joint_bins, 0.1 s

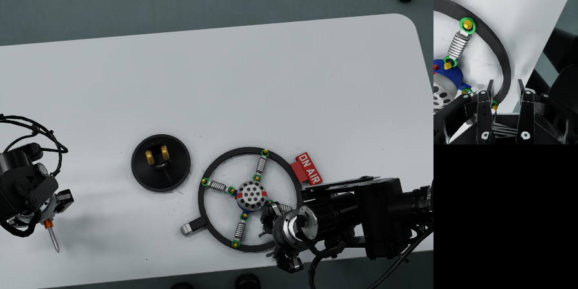R joints 76 -24 -25 103 54 -32 -14, 230 -104 33, -5 27 -96, -98 -19 0, 40. L joints -96 23 64 -76 -1 -27 25, 341 346 56, -5 17 -98, 30 -94 -18, 16. Camera 159 14 1044, 28 -4 -96, -13 -99 0

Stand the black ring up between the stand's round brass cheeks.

130 133 120 124 133 135 133 115 128 128 128 128 128 128 128 0
